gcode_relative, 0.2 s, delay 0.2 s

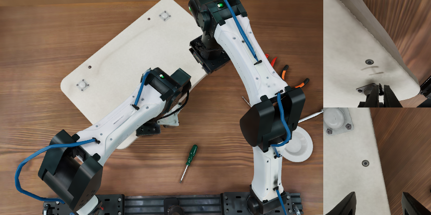R 392 -103 177, -1 0 -100, -85 -53 1, 45. L 225 98 147, -3 36 -93, -99 -13 -1, 5. Camera 33 26 909, 30 0 -95, -2 -100 -1

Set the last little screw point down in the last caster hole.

T1 G91 G1 X0.0 Y0.0 Z0.0 A0.0 B0.0 C0.0 S45.5
T2 G91 G1 X0.6 Y2.3 Z-2.1 A1.0 B0.3 C-0.1 S0.0
